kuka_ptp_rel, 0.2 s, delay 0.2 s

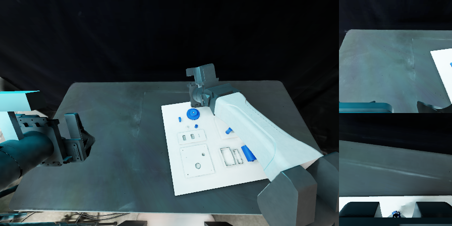R joints 17 140 121 -30 6 6, 579 -86 55, 66 10 -74, 15 -99 1, 12. L joints 1 72 72 -41 -1 0, 338 258 233, 75 2 -67, 2 -100 -1, 74. Camera 232 14 552, 51 3 -86, 1 -100 -2

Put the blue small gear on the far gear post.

R: PTP_REL {A1 0.02, A2 0.28, A3 -0.36, A4 0.38, A5 -0.02, A6 0.02}
R: GRIP(0.0)
